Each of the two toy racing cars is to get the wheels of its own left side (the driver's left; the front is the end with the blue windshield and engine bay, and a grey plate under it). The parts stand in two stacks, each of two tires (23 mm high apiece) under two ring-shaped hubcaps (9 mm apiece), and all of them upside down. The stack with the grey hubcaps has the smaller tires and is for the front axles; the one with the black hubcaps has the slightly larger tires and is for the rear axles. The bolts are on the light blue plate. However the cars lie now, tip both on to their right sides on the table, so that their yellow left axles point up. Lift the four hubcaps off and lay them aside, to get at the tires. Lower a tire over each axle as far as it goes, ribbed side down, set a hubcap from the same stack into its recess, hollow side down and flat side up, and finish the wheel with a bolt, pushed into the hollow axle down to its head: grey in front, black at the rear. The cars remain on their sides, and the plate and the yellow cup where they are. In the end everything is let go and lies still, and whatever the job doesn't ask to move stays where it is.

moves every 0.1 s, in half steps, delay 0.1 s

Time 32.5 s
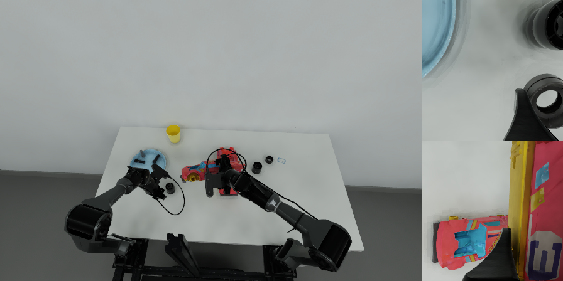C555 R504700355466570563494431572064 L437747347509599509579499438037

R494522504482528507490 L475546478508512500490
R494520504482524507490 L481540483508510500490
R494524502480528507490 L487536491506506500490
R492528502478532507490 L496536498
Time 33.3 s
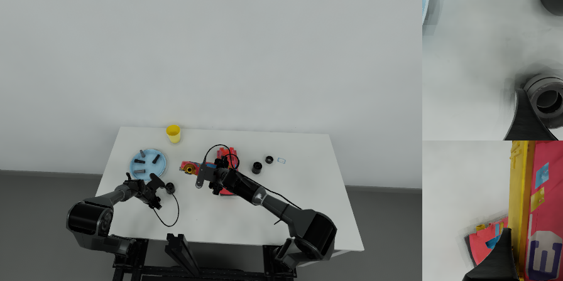C555 R502708356479580556528449582064 L433757343511599512574500433037

R490536497474542508490 L498504498502502502520
R488538493475542510490 L498502496502502502520
R487540489475544510490 L498502498500502500514
R487540487473544510490 L498502498
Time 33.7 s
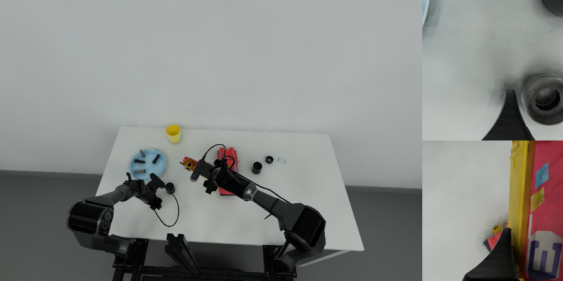C555 R500713356487585550549461578064 L433757343511599512574500433055

R485540487473544510490 L498486498
R485542485473544510490 L498470498
R485542485472544508490 L496456496
R485542483472544508490 L494448498502498502500
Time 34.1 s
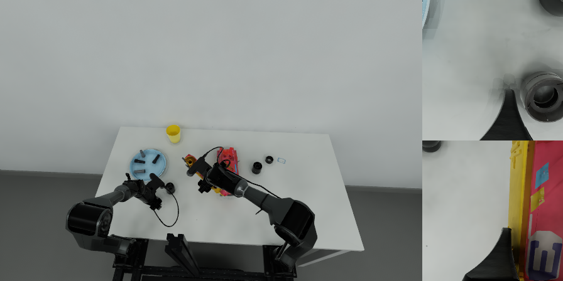C555 R497719355492591542569475568064 L433756343511599512574500433055

R485540483472544508490 L496460502
R485540481472544508490 L496474504
R485540481472544508490 L498484504
R485540481472544508490 L500488506
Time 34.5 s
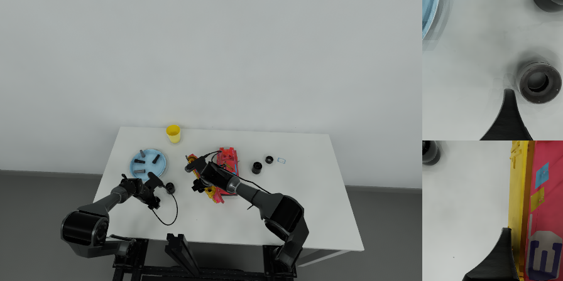C555 R494725353496595531585487551064 L432752342510599512575501433055

R485540481472544508490 L500488506
R485538483472544506490 L500488508
R487538485472544506490 L500490506
R487536485472544506490 L500494502
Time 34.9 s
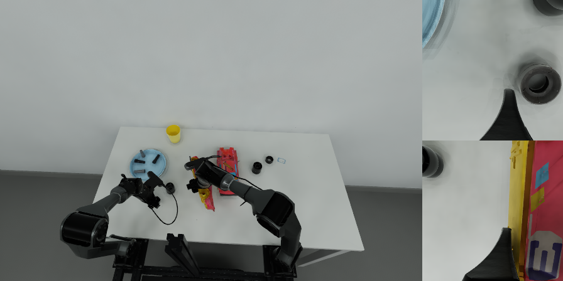C555 R490730351496598520595497530064 L432750343510599513575501434055

R491544487476538505490
R493548488478532503490
R498552492484520501490
R500552494490512501490
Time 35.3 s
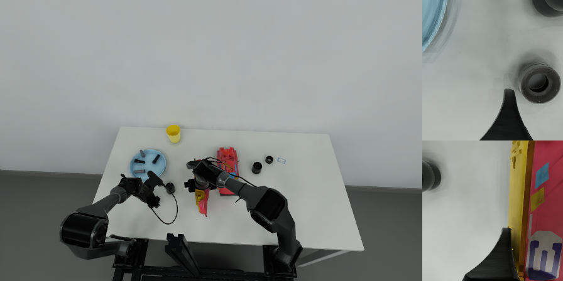C555 R488737350496599510599503511064 L432750343510599514575502434055

R502540496494504500490
R504528496
R506518496
R506512496
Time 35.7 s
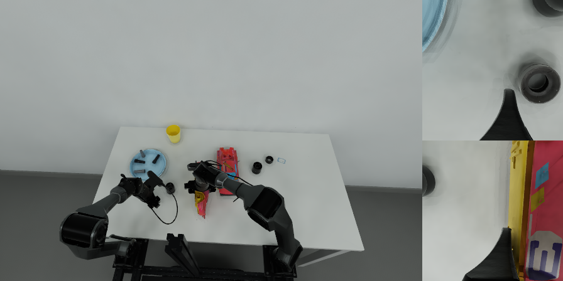C555 R488741350496599509600504508064 L432750343510599514575502434055

R506510496496502498522
R506510494496502496522
R506510494496500496515
R508510494
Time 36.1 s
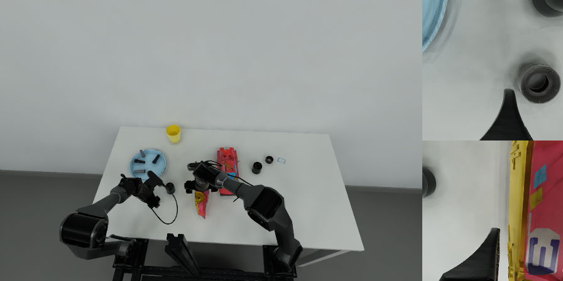C555 R488742350495599509600504507083 L432750343510599514575502434055

R506510494
R506508496
R506508496
R506506496
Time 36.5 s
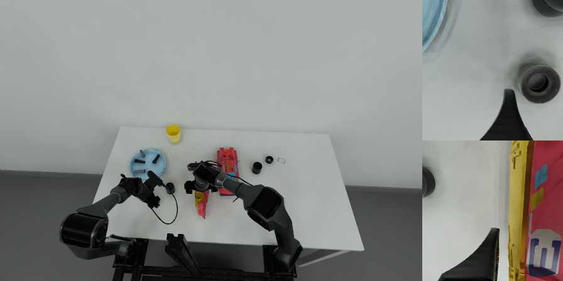C555 R488742350495600509600504507084 L432750343510599514575502434055

R504502498
R502486498
R502470498500500502500
R506442502504500504500
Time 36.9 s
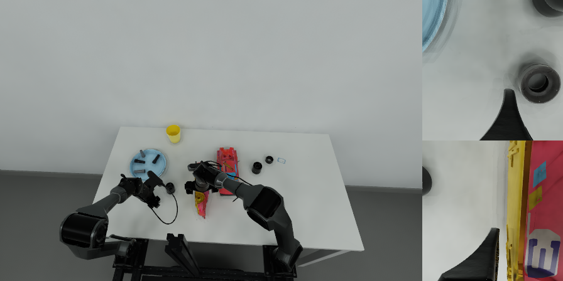C555 R488742349497600508600503507084 L432750343510599514575502434055

R506416506506500506500
R504426508508500505500
R524444527510502503515
R543464543514502501515
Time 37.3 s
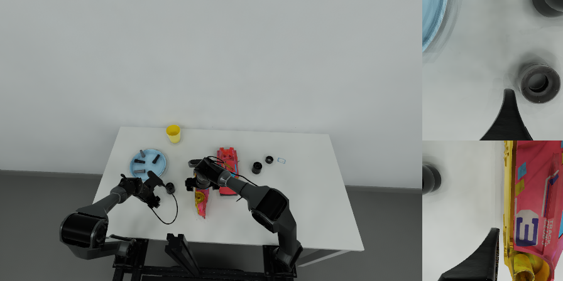C555 R489733349495599509600505506087 L432750343510599514575502434055

R549472549514502499508
R558482557516502497500
R562490560518502497500
R566496566520502497500
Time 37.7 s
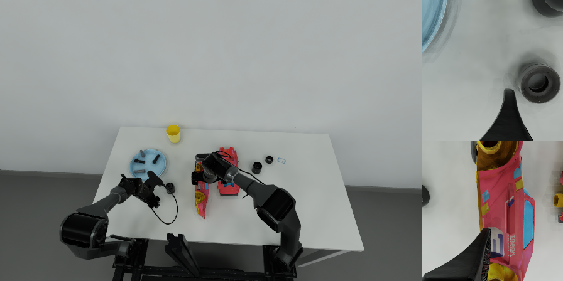C555 R498731356496599513600503504098 L432750343510599514575502434055

R550494555518502497500
R547494553520502499500
R545494549520500499500
R545496549518500499500
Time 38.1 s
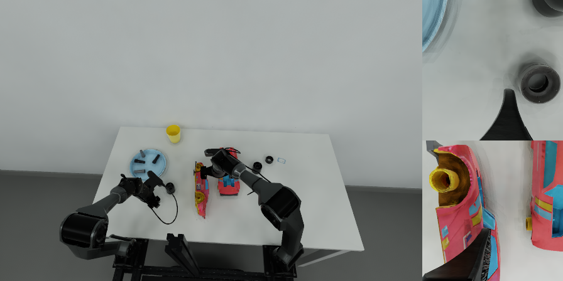C555 R507732364499598519600501501098 L432750343510599514575502434055

R539494544516500499500
R532492538516500499500
R522490529514498499500
R518490525512498501500
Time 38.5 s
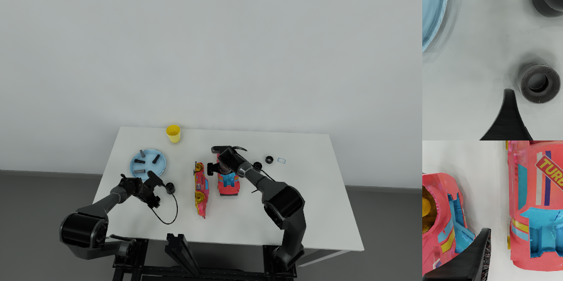C555 R514733369501597524600499500098 L432750343510599514575502434055

R513490523512498501500
R513490523512498501500
R513490521512498499500
R513488521510498499500
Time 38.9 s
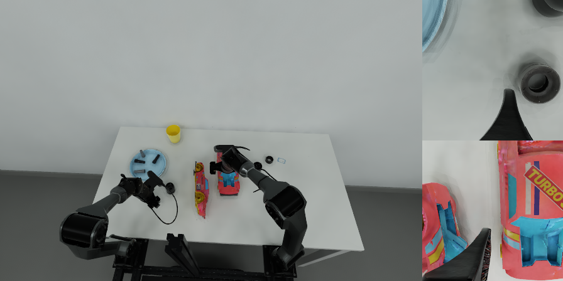C555 R516734371501597526600499499098 L432750343510599514575502434055

R513488521510498499500
R509488519510498501500
R505488516510496501500
R501488512508496501500
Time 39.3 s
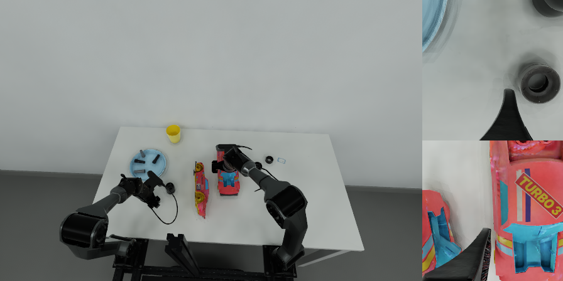C555 R519734373501596527600499499098 L432750343510599514575502434055

R499486510508496500500
R499486510508498500500
R499486510508498501500
R497488508506498502500
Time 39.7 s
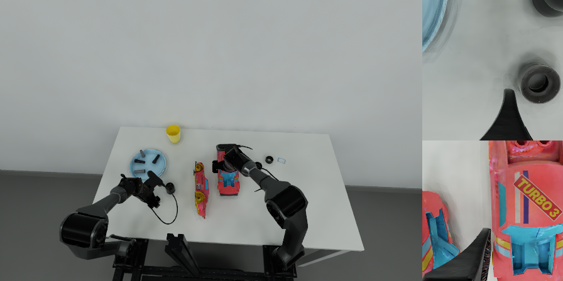C555 R519734373502596529600498500098 L432750343510599514575502434055

R496492506
hold
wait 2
R500512502
R500524504
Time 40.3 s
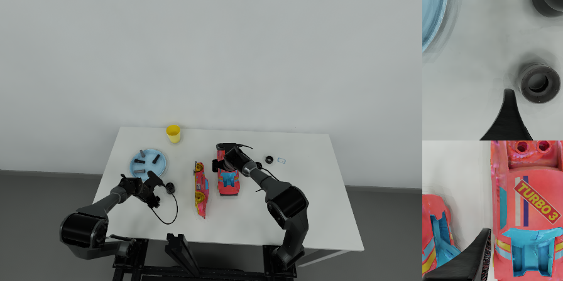C555 R519733374501595531600499500098 L432750343510599514575502434055

R500540506
R502550506
R504552506
R506546504
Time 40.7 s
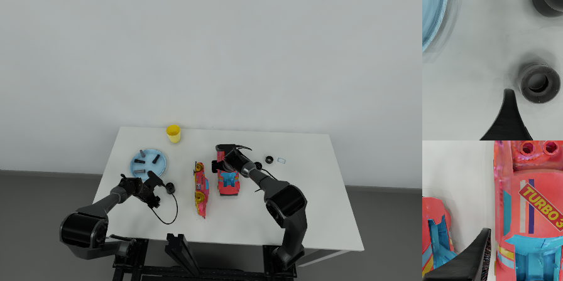C555 R518737375500595532600500502098 L432750343510599514575502434055

R506538504
R506528500
R506526500
R506528500
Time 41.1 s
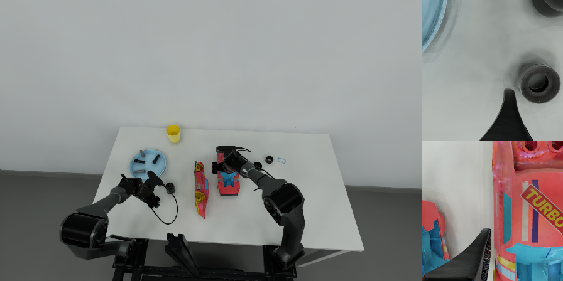C555 R518741376500595532600500502098 L432750343510599514575502434055

R506530500
R506532500498502500500
R506528500
R506522500
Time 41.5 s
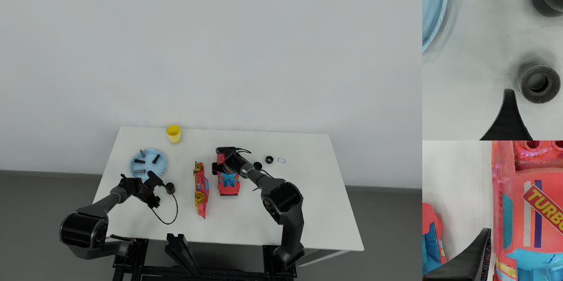C555 R518743376499594533600500502098 L432750343510599514575502434055

R506516498
R506514496
R506514496
R506512498
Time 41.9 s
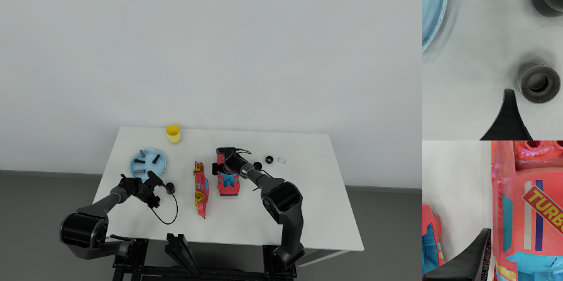C555 R519745376499594533600500502098 L432750343510599514575502434055

R504508498
hold
hold
hold
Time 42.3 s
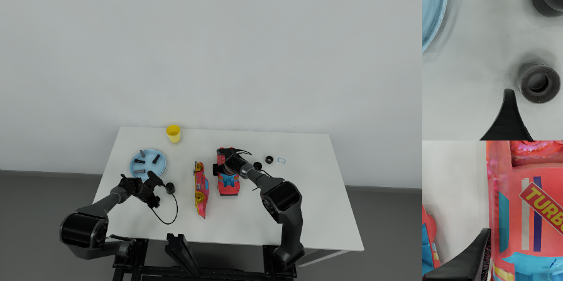C555 R519746376500595532600500501098 L432750343510599514575502434055

hold
R500498500500500500473
R498498500500500500473
R498500500500500500485
R500500500500500500491
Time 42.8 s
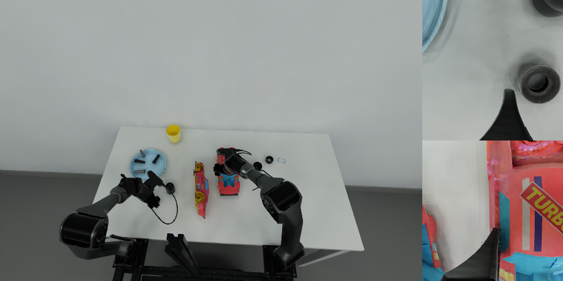C555 R519746376500595532600500501082 L432750343510599514575502434055

R500500500500500500491
R500500500500500500491
L502494502498500498536
L506486506500500498536
L513472511500500496523
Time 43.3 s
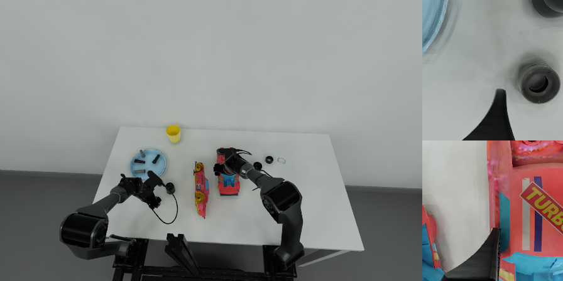C555 R519746376500595532600500501082 L432749343510599513575501433078

L519460513500500494505
R500486500 L525452514498500492500
R500474502 L529450512498500492500
R500450500502498500490 L531450510497498490500
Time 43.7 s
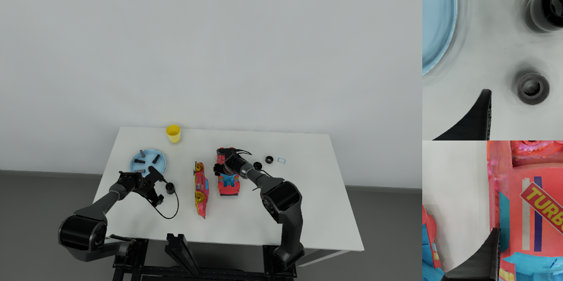C555 R519746376500595532600500501081 L435743346512598514574500433091

R500428498504496500490 L531450508497498490500
R501428492510486497500 L533448508499498490500
R501436488516476497500 L533448508499498490500
R500500500500500500500 L500500500500500500500
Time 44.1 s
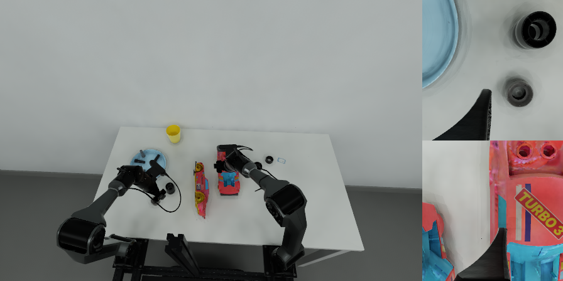C555 R520738377500594534600499503070 L438736348515598514574498432091

R500500500500500500500 L500500500500500500500
L500504498
R496490498
R496490498
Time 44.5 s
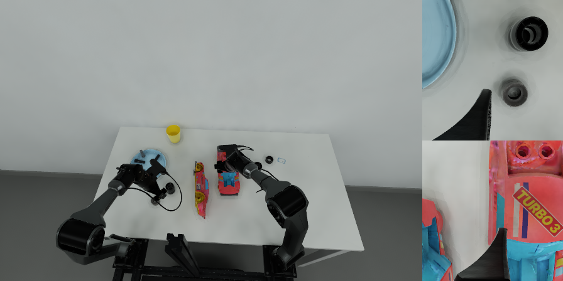C555 R520737376500594535600498505070 L440734348516598513574497432091

R494478498498504502529
R490466497494508504529
R492468497496508504517
R494480494496504504500
